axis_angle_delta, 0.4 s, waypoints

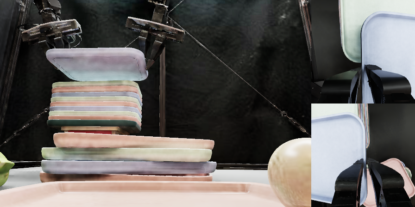R 184 47 269, 43 27 -86, -6 -94 -32, 4. L 194 279 273, 18 -27 -95, -6 -96 27, 5. Camera -310 15 36, 97 1 26, 0 -100 1

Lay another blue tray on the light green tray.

right position: 8.2 2.0 -1.3; rotation: 0.92 -0.07 0.37 1.5; gripper: 0.0
left position: 7.7 2.0 -1.9; rotation: -0.48 -0.04 0.87 2.0; gripper: 0.0
